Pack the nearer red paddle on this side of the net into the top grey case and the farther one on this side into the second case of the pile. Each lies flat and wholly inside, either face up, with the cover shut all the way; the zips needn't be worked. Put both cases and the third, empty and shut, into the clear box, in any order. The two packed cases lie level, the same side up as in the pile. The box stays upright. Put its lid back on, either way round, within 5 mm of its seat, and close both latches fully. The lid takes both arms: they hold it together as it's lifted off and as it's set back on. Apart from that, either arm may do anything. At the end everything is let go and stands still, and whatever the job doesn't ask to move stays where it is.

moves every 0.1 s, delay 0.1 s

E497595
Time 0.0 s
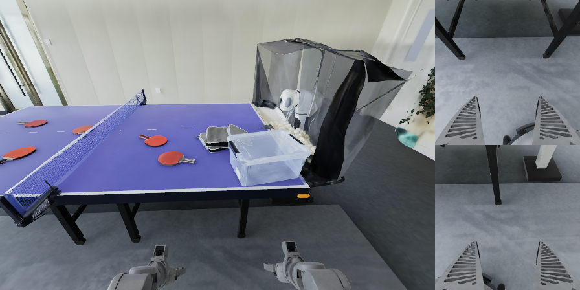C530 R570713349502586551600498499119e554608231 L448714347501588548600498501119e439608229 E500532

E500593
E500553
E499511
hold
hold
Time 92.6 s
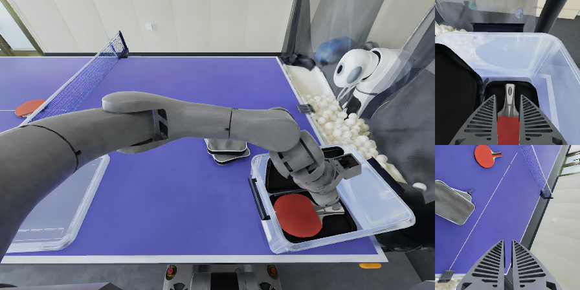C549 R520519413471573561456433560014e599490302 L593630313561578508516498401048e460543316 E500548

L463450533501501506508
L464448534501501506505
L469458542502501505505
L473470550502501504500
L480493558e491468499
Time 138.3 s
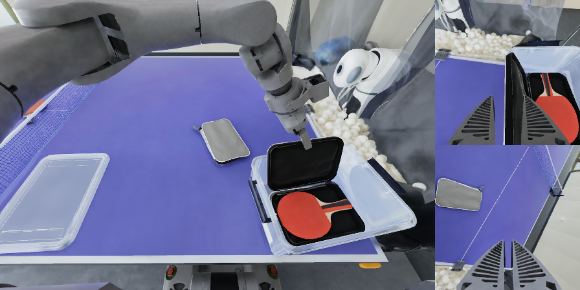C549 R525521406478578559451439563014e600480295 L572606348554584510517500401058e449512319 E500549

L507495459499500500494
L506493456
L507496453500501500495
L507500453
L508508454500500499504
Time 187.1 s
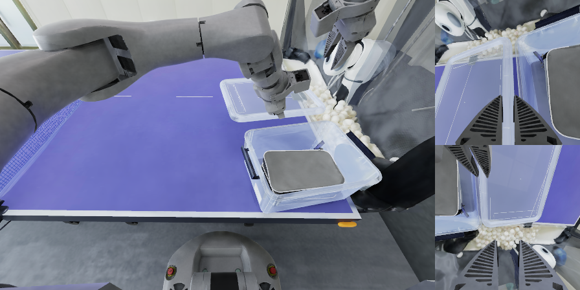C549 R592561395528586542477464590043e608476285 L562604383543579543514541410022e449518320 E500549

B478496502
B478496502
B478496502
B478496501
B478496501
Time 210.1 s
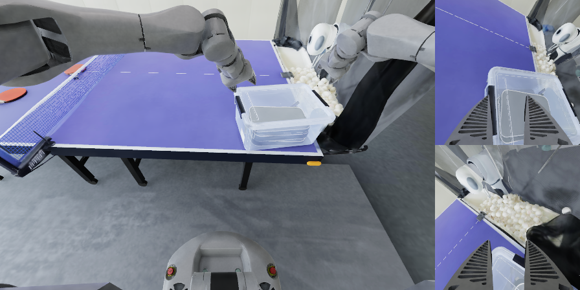C549 R621598440529568567559542431070e615536300 L527595415534572560590457500071e430510317 E500549

hold
hold
hold
hold
hold
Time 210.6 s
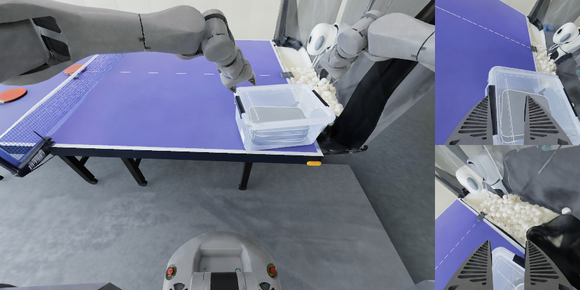C549 R622597440529568567559542431070e615536300 L527595415534573560590457500071e430510317 E500549

hold
hold
hold
hold
hold
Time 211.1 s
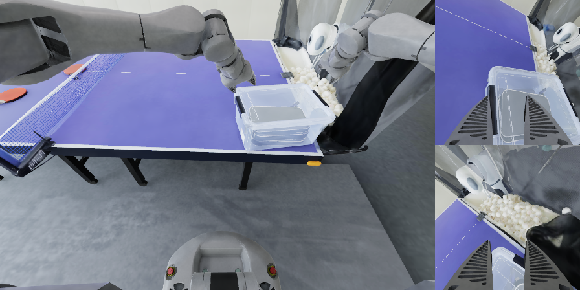C549 R622597440529568567559542432070e615536300 L527595415534573560590457500071e430510317 E500549

hold
hold
hold
hold
hold
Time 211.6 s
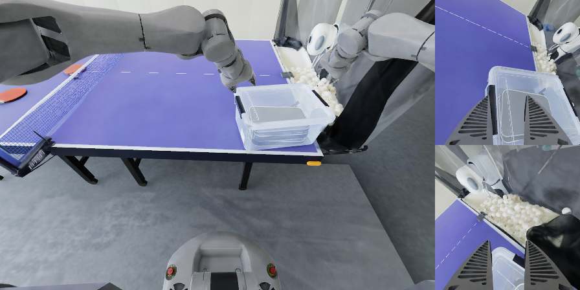C549 R622597440529568567559542432070e615536300 L527595415534573560590457500071e430510317 E500549

done
